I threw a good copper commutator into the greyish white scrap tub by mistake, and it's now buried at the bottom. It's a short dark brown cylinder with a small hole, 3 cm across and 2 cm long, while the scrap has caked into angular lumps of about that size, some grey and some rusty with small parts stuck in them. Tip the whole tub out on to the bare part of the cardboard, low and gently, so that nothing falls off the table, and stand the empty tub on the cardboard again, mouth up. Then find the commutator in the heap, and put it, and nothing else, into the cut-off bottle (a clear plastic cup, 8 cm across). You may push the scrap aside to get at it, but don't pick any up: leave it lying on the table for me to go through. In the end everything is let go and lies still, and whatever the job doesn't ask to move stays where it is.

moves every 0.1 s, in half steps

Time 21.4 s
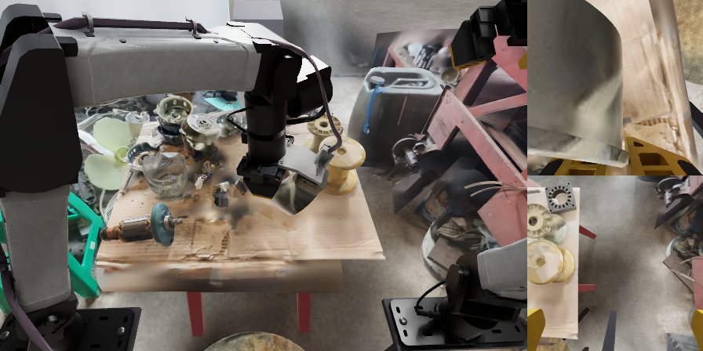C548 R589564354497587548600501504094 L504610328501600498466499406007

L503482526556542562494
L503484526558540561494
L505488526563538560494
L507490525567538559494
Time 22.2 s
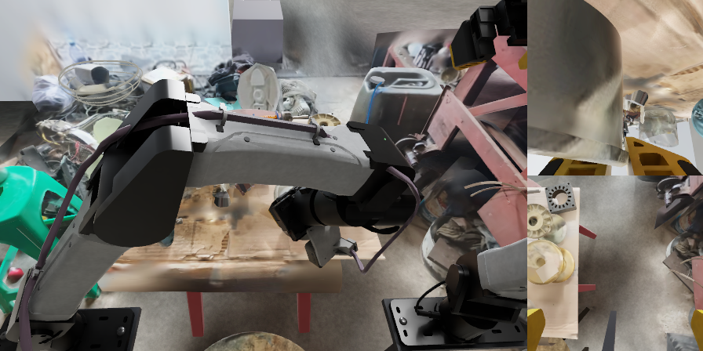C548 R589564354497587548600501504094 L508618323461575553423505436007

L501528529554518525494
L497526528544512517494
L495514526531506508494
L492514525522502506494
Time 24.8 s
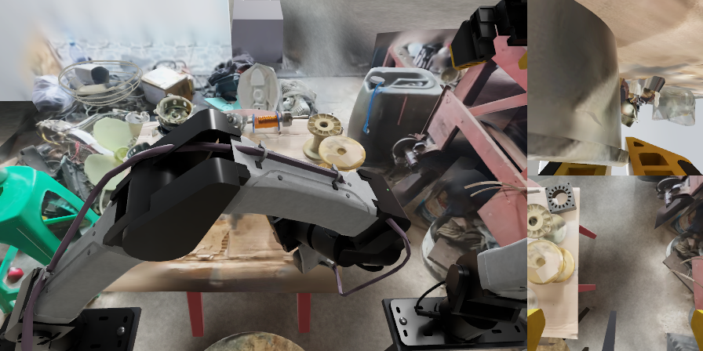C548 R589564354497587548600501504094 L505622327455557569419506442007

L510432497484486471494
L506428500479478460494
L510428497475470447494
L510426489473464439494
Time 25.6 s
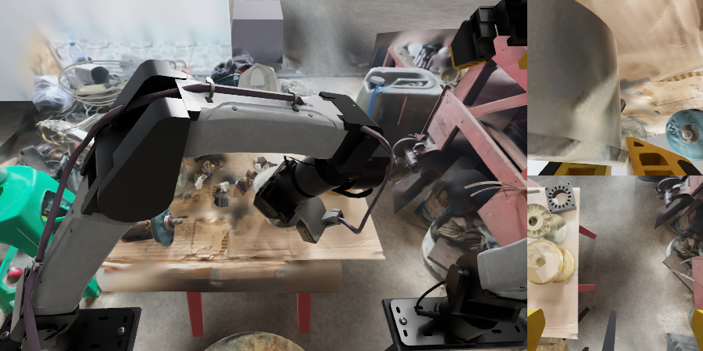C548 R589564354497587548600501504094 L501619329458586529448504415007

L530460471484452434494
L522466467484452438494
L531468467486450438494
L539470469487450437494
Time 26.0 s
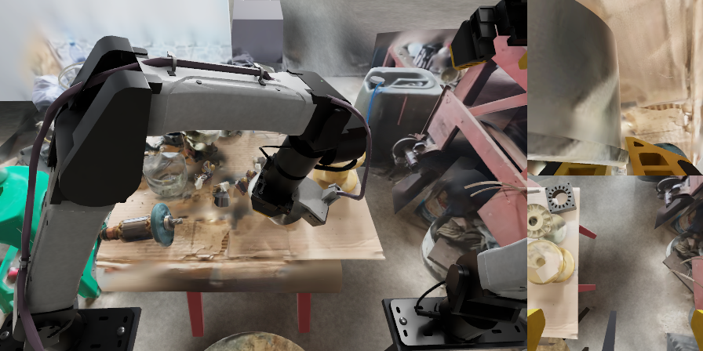C548 R589564354497587548600501504094 L502620328474596514472506404007

L548476469487450437494
L554480469487452435494
L554480469481458437494
L552480470474466441494
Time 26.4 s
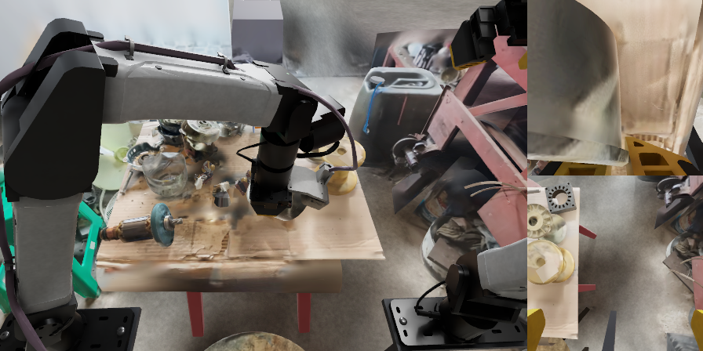C548 R589564354497587548600501504094 L503621328495600506499506400007

L546476469464476443494
L541474468460484444494
L540474464456492443494
L540474463456496443494
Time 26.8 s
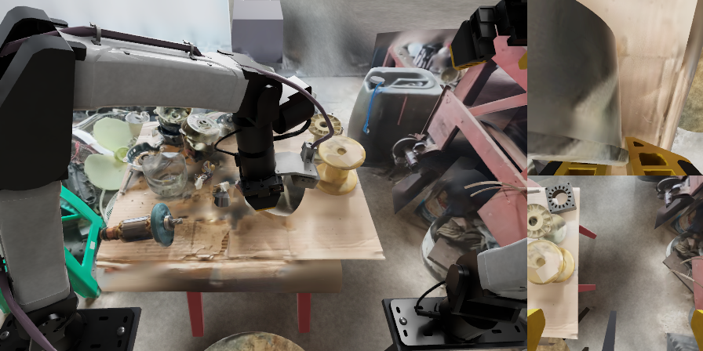C548 R589564354497587548600501504094 L503620330515599492514490402007

L539474459454500444494
L536474455456502443494
L526470456461504446494
L523468455467506445494
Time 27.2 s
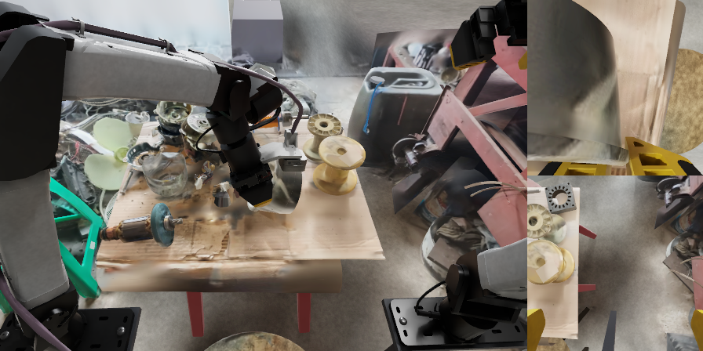C548 R589564354497587548600501504094 L503619331537590478516470406007

L523466453477510444494
L524460450482514441494
L524456450487516441494
L523450453490516440494
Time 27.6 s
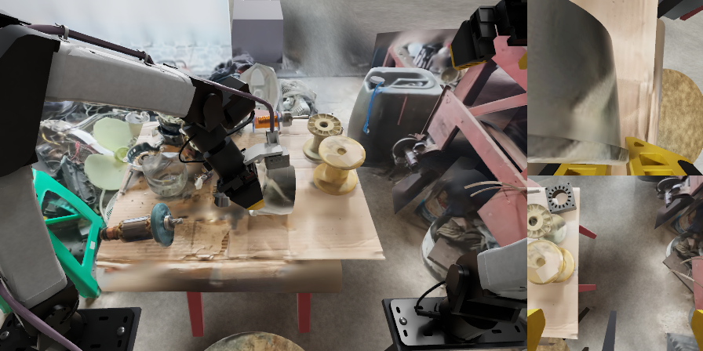C548 R589564354497587548600501504094 L500620330555579473510461408007

L524446456492516440494
L524442458494514439494
L527444460494516438494
L524444458492516440494
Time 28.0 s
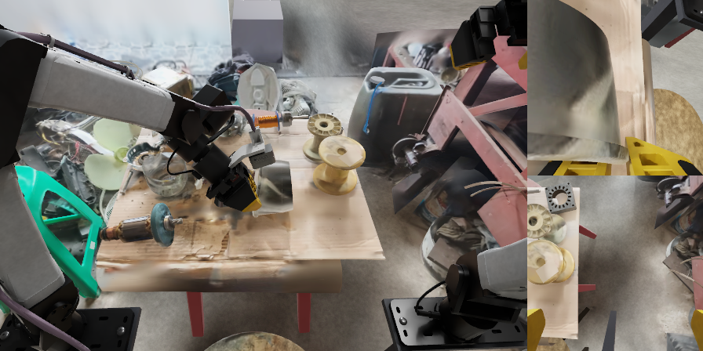C548 R589564354497587548600501504094 L499619330572564473502459409007

L524446458490516440494
L524450458491514442494
L524456458490514445494
L521460461484512448493
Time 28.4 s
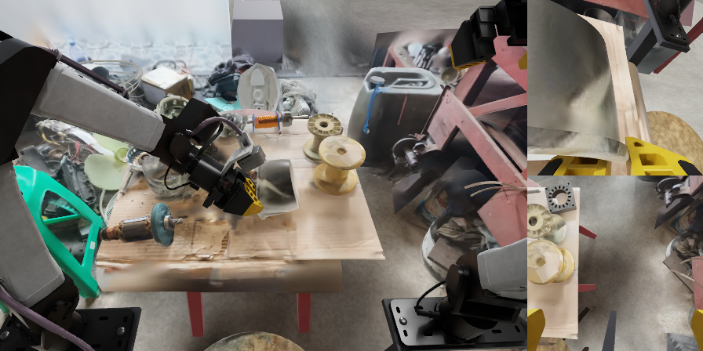C548 R589564354497587548600501504094 L500619328584546472491461408007

L521462463481512451494
L517466464479512454494
L517460464479514458494
L517454462477514461494
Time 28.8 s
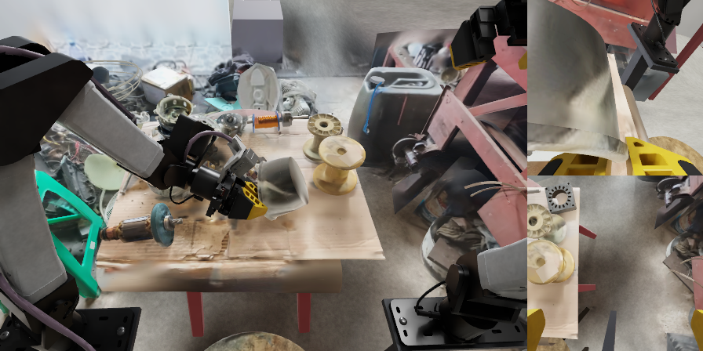C548 R589564354497587548600501504094 L502619329593525472482465408007

L515450463477516469494
L510452460474518480494
L515450463482518488494
L522442467495518489494
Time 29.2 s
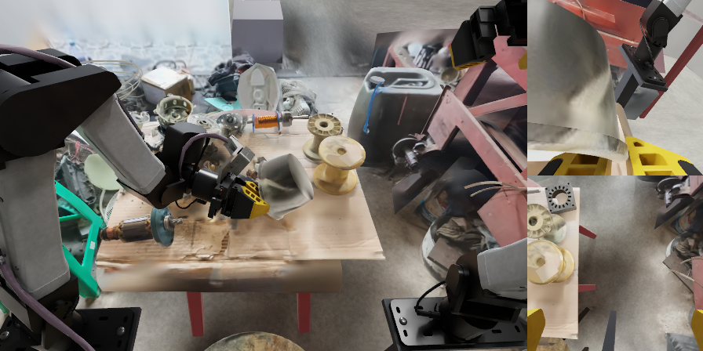C548 R589564354497587548600501504094 L503617328595514471479458412007

L519446472503516489494
L518448475509516487494
L517448477511516487494
L517448477513516486494
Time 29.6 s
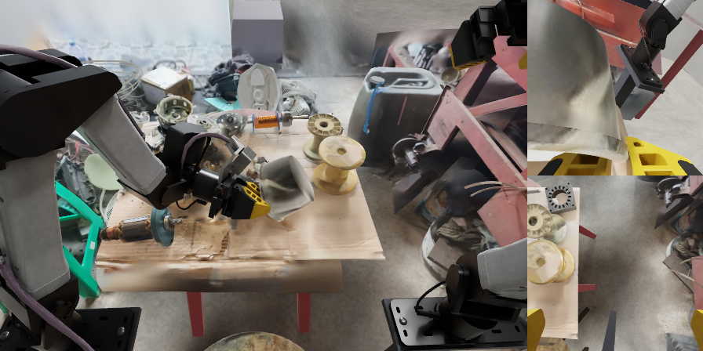C548 R589564354497587548600501504094 L503617327594514470479455413007

L517448477513516486494
L517448477513516486494
L514448484513514486494
L509456494511508489494
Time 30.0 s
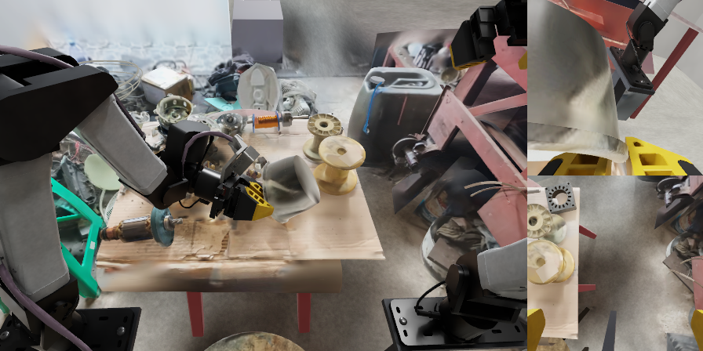C548 R589564354497587548600501504094 L505613324593512465473459413007

L506472500508504492494
L505488503
L503498503
hold
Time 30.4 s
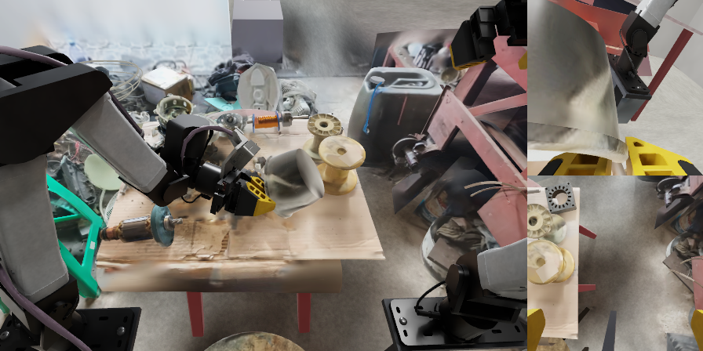C548 R589564354497587548600501504094 L505610324593510464470462413007

hold
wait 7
L505482505506500500494
L509460510513500501494
L515442502524508514494
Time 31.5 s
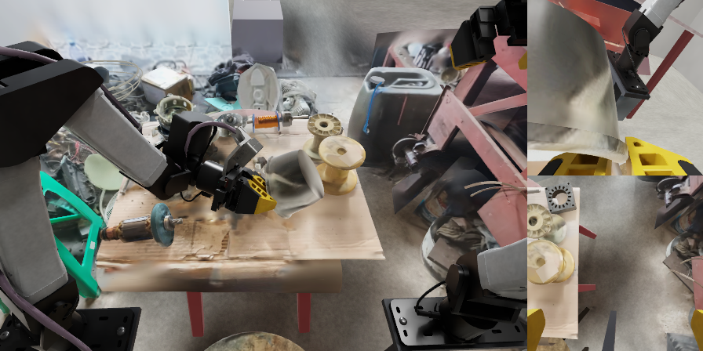C548 R589564354497587548600501504094 L506610325592514463474452416007

L521432494539516523494
L523452494563528527494
L526478504575536532494
L520514511579540539494
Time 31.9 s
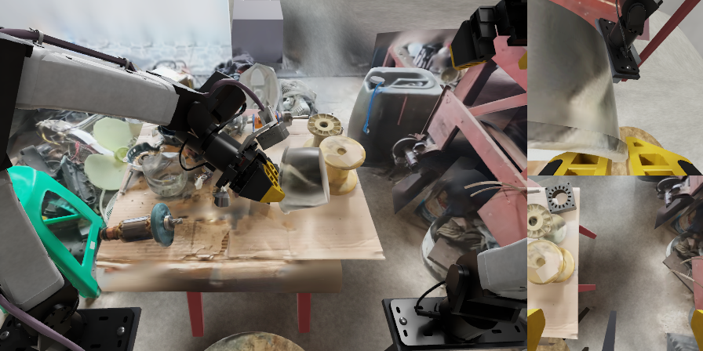C548 R589564354497587548600501504094 L509601322579542455475455414007

L517544518574542546494
L510564520570542552494
L506564521566542553494
L502554524567542550494
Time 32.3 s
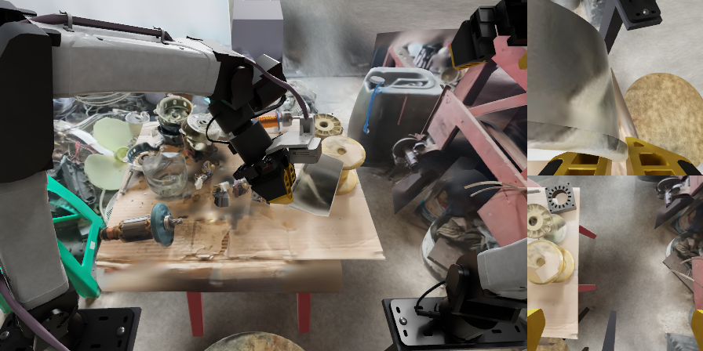C548 R589564354497587548600501504094 L513605322552575459464476410007

L501546527567542550494
L498536530567542549494
L496528532567542549494
L495520535567542549494
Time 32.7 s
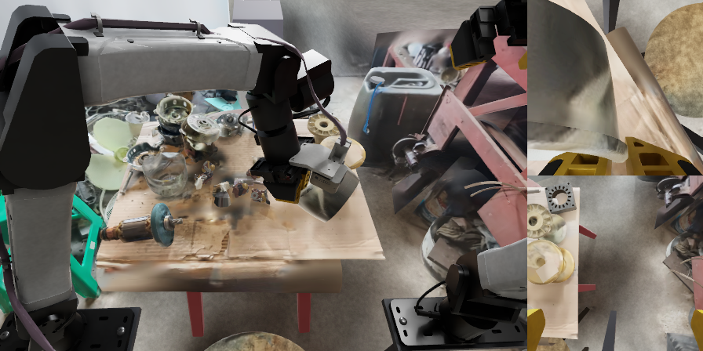C548 R589564354497587548600501504094 L515608323526594479446496416007

L495514536567542550494
L495514536568540552494
L498514538568538554494
L498516538570538554494
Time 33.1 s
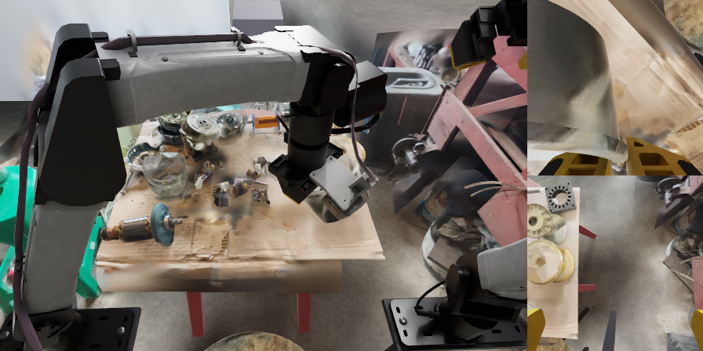C548 R589564354497587548600501504094 L518608324503600508428508431007

L498516540572538553494
L498518540576536552494
L498518540579536549494
L501524541582536544494
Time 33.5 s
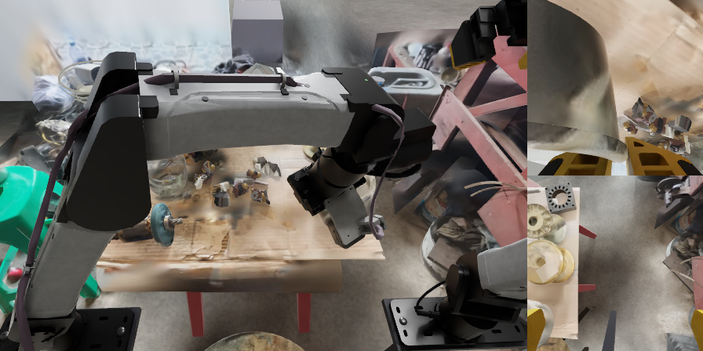C548 R589564354497587548600501504094 L522610326492590542414514452007

L494532539587534545494
L480546534578528545494
L476550533571524543494
L473550530555516537494
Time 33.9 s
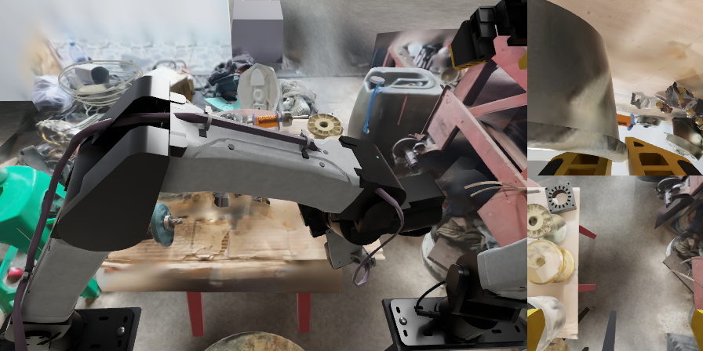C548 R589564354497587548600501504094 L525618328493570571406518472007

L467550525542510532494
L468538521528504526494
L469530516520500522494
L473520513517500518494
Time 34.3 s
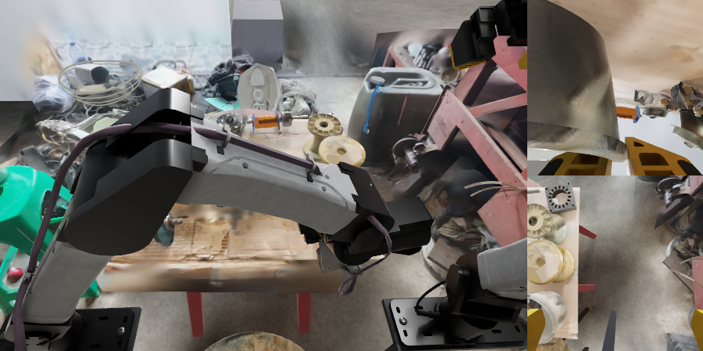C548 R589564354497587548600501504094 L524622330492564577404516477007

L474518511515498517494
L473518509513498519494
L473516509513498517494
L476516511513498517494
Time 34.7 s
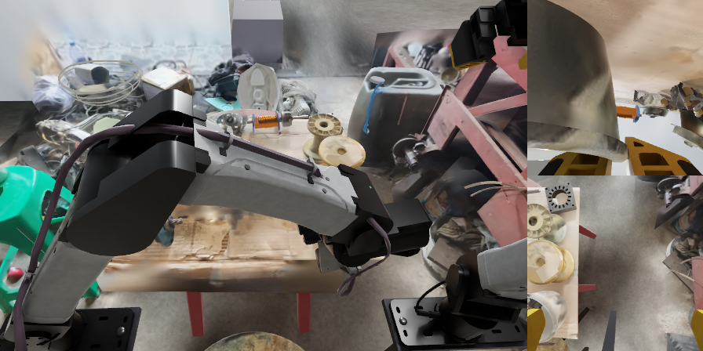C548 R589564354497587548600501504094 L523623330491563577404515477007

L476514511512498515494
L479512508512498513494
L483508507509498510494
L491502504505500505494
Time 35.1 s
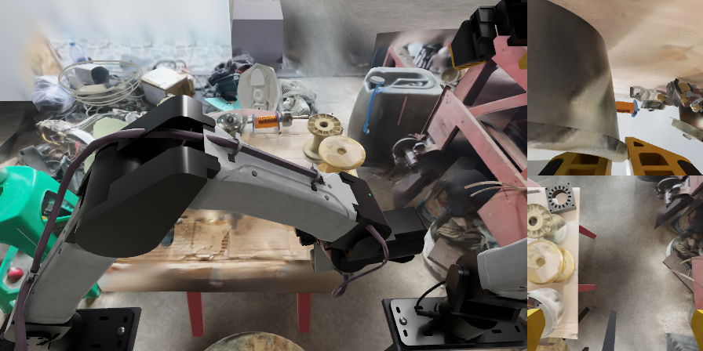C548 R589564354497587548600501504094 L522624331488559580403511478007

L495502503
L494502502
L496504501
L496504501
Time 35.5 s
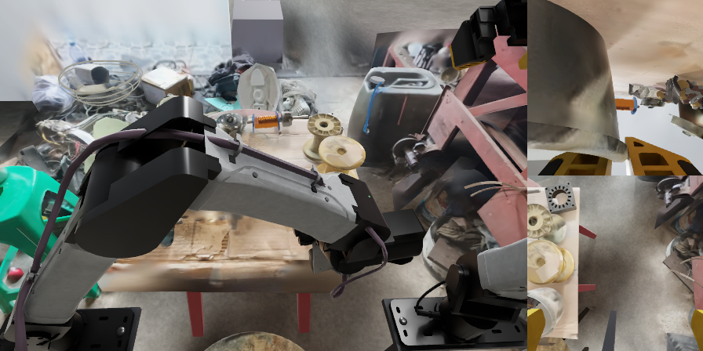C548 R589564354497587548600501504094 L521624331488557581403510478007

L498504499
L498504499
L498504499
L498504499
L499504498
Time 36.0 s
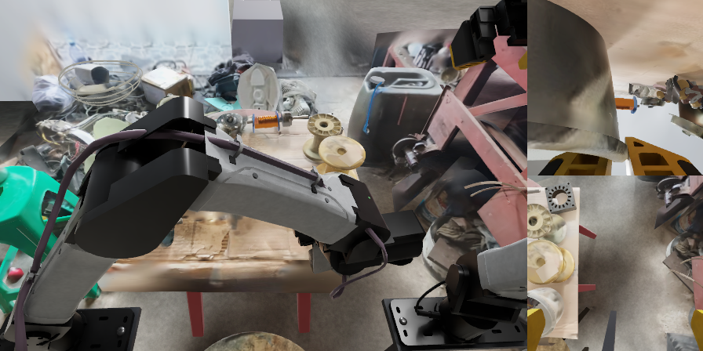C548 R589564354497587548600501504094 L521624331488557581403511478007

L499504498
L499504498
L499504498
L499504498498500501522
L499504498498500501522
L501500498498500499515
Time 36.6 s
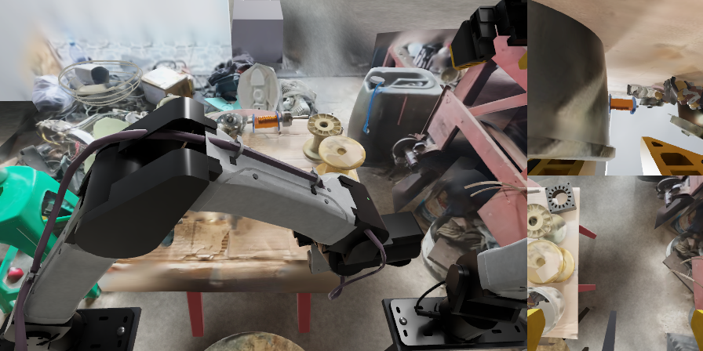C548 R589564354497587548600501504094 L521624331487557581403510478027

L504498499
L504498499
L504498499
L504500501508494500500
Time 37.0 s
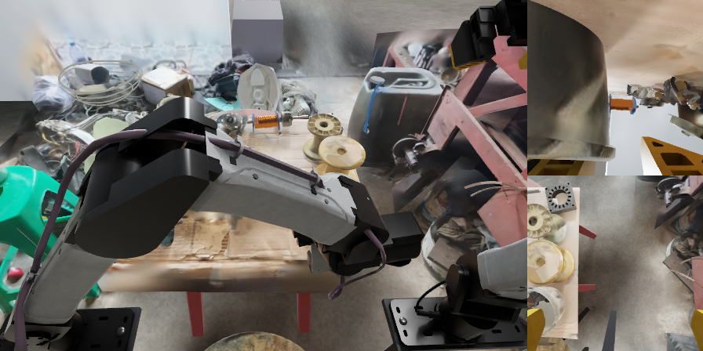C548 R589564354497587548600501504094 L520624331487557581403509478027

L505502503518490504500
L510504506528484503500
L513504511535482499500
L514502507530488494500
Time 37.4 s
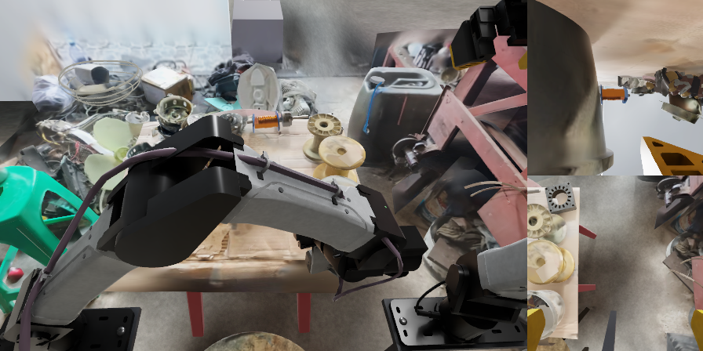C548 R589564354497587548600501504094 L519625332478548585404504472027

L514502507522494488500
L511502503514496490500
L511502503511498493500
L511502503509500496500
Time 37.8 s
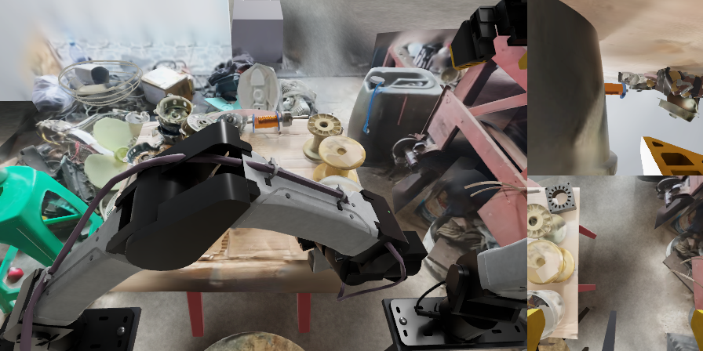C548 R589564354497587548600501504094 L520625332477545586405508470027

L511502501507500496500
L511502501505500497500
L508502500
L506500498
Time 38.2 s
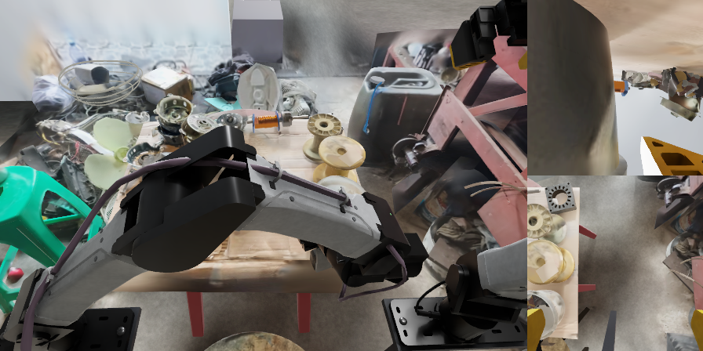C548 R589564354497587548600501504094 L521625333477543588405510470027

L503500497
hold
hold
hold
L501500498500502500472
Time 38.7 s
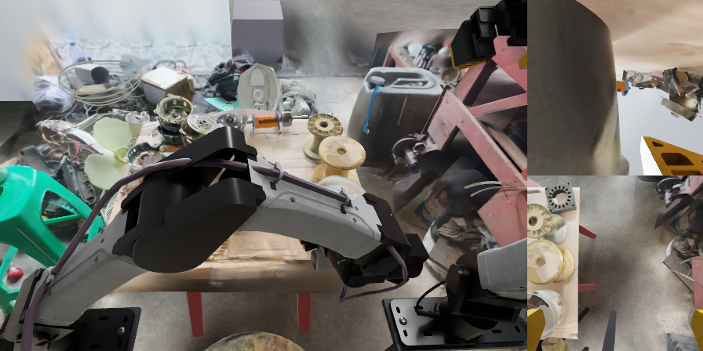C548 R589564354497587548600501504094 L521625332478542588405511471019

L499500498500500500472
L496502499499500502489
L496504501498500501490
L496504501497500503490
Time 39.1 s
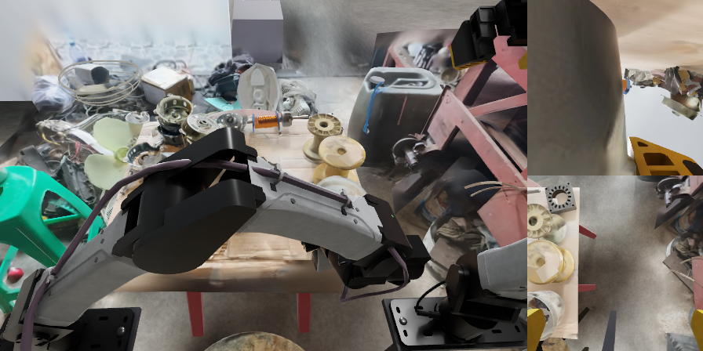C548 R589564354497587548600501504094 L522625332478542588405512471011

L496492499
L496480499
L498470501
L498458501
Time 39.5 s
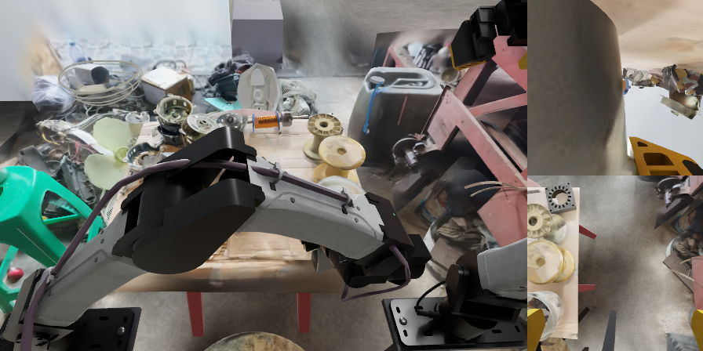C548 R589564354497587548600501504094 L521624332477543587405510470011

L501460502
L501464504
L503466505503502495490
L503466505505502495490
L503466505505502497490
L502466506
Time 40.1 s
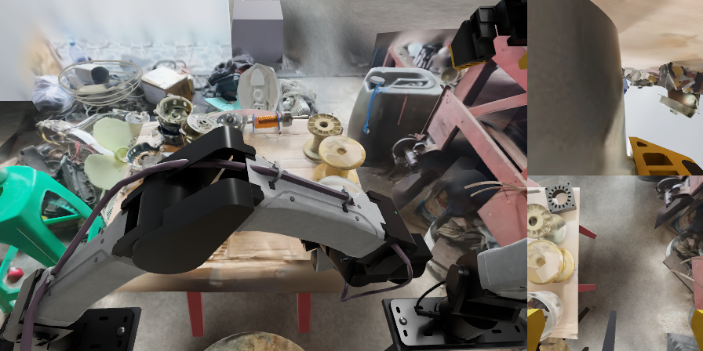C548 R589564354497587548600501504094 L521624332477544587405508470010

L503466505505502495490
L503468505505500495490
L502472506505500495490
L502478506505500495491
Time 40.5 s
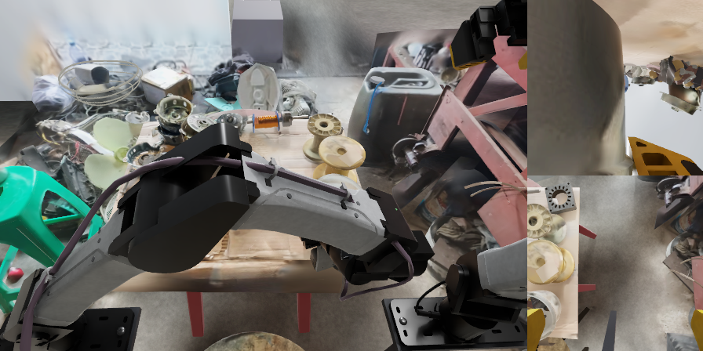C548 R589564354497587548600501504094 L521622332477544587405507471009

L503480503505500495491
L503486503505500495491
L501494504
hold
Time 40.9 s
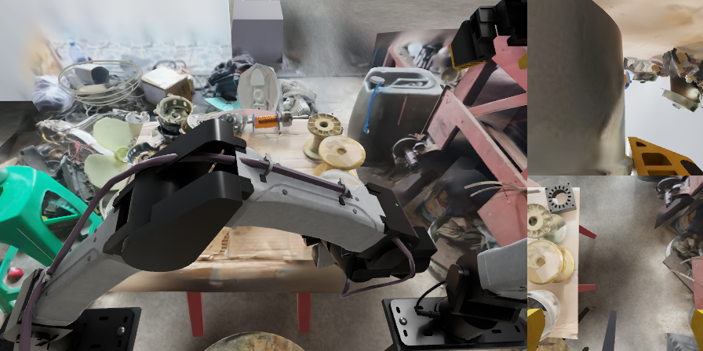C548 R589564354497587548600501504094 L521620332478543587405509471009

hold
hold
hold
hold
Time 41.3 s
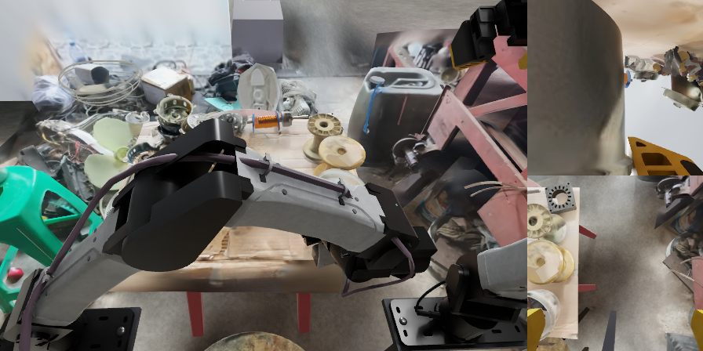C548 R589564354497587548600501504094 L521619332478543588405509472009

hold
hold
hold
hold
L492492502491496496491
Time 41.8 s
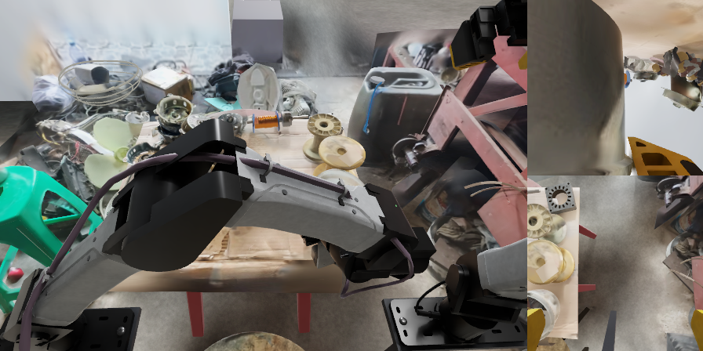C548 R589564354497587548600501504094 L521619332478543588405509472009

L485486504482494494491
L469482506466486490491
L451486511451482488491
L447490504442474482491
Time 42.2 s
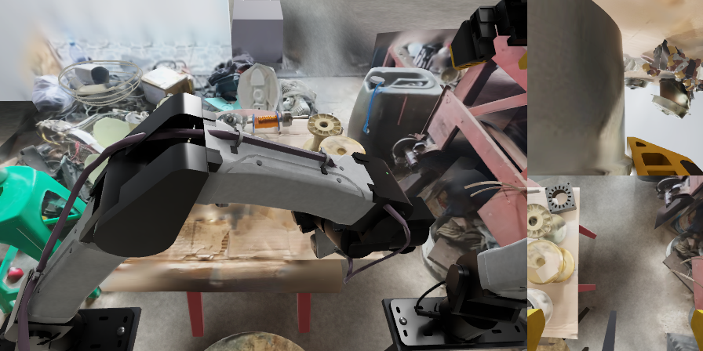C548 R589564354497587548600501504094 L516614334476556579408513463009

L450494492438470477491
L463500479439464473491
L478500471441456466491
L487500466447450462492
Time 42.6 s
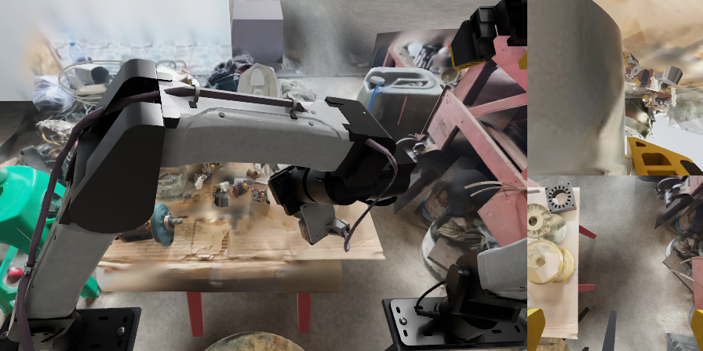C548 R589564354497587548600501504094 L508611333468576556419508443009

L491502465450444461492
L499506463455440462492
L506510461457438464492
L518516460459436463492
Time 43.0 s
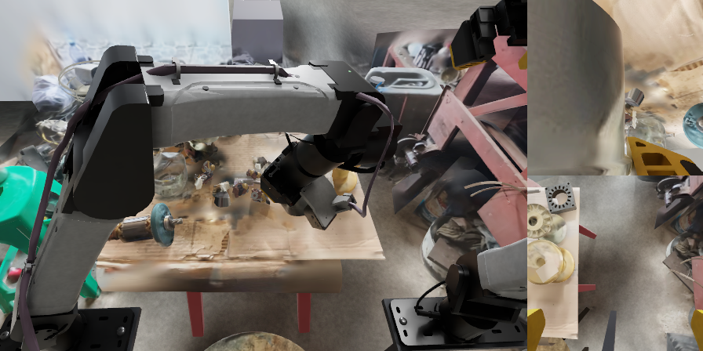C548 R589564354497587548600501504094 L505610330469589532440508420009

L524522458460434465492
L535530460462432467492
L543536460463432470492
L557542464465430470492
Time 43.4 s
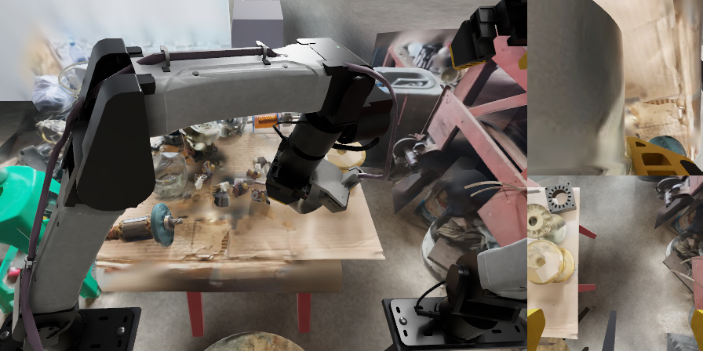C548 R589564354497587548600501504094 L509609327478597513471506405009

L568552467467430469492
L557552466467434469492
L548548464467440469492
L519544464466456464492
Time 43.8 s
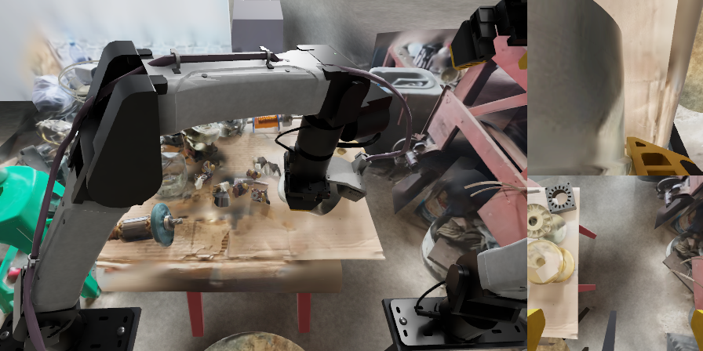C548 R589564354497587548600501504094 L517616325494600502502502400009

L501528467467470455492
L490504472471486446492
L489494474474498441492
L486496471474506443492
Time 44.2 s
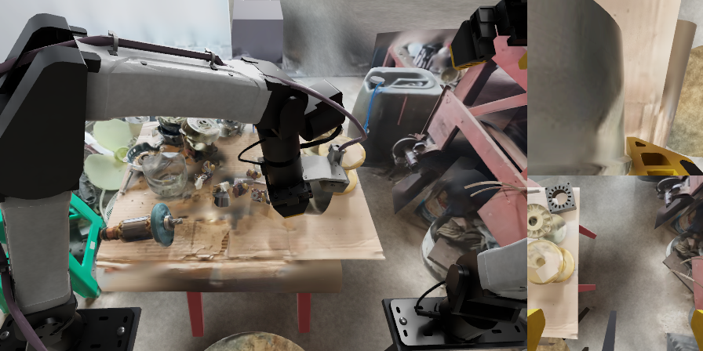C548 R589564354497587548600501504094 L515618326523597498514495401009

L485502467475512445492
L487498466477516444492
L489492468478518442492
L491486467480520441492
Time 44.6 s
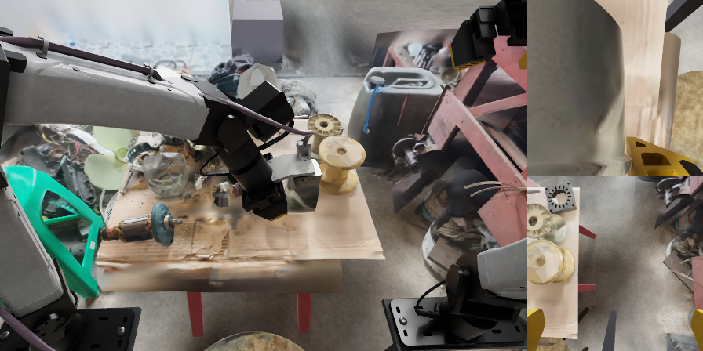C548 R589564354497587548600501504094 L510619326549587496512488401009

L493486467480522441492
L493486467479522444492
L495486466479524444492
L495484464477524444492
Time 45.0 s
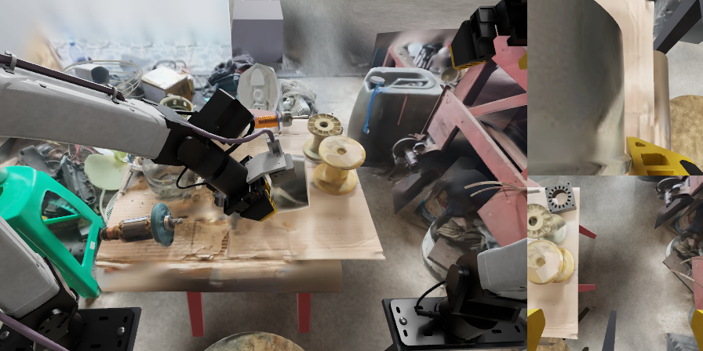C548 R589564354497587548600501504094 L506618326570571493508483402009

L497482464477526446492
L496484462476526448492
L499488463472526449492
L496498462469526452492
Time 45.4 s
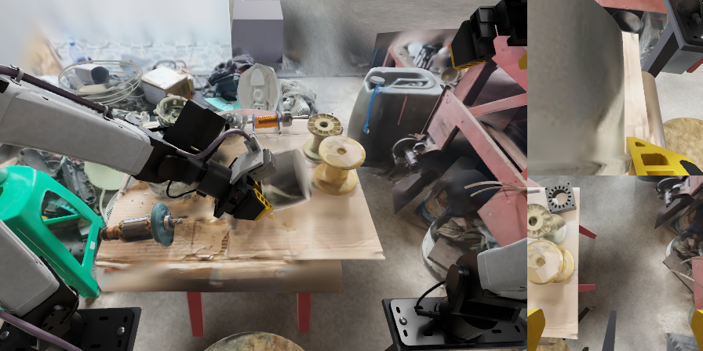C548 R589564354497587548600501504094 L505616327585551489500480402009

L493510458464528458492
L490518455461528463492
L491510457462530465492
L489500459462532467492
